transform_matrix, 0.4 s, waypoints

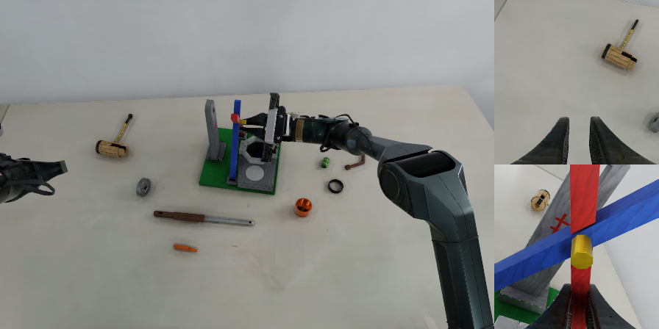R 525 10 109, 33 92 -21, 84 -18 51, 12. L 325 392 235, 64 20 -74, 27 -96 -3, 17. Camera -2 27 714, 56 -3 -83, -5 -100 0
right matrix: -0.433 0.840 0.328 0.525 0.343 -0.183 0.922 0.010 0.834 0.511 -0.209 0.109; gripper: 0.012
left matrix: 0.716 0.270 0.644 0.325 0.181 -0.963 0.202 0.392 0.675 -0.027 -0.738 0.235; gripper: 0.017

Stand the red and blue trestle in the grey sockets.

right matrix: -0.427 0.844 0.325 0.524 0.341 -0.182 0.922 0.010 0.838 0.504 -0.210 0.106; gripper: 0.024
left matrix: 0.716 0.269 0.644 0.325 0.180 -0.963 0.202 0.392 0.674 -0.029 -0.738 0.235
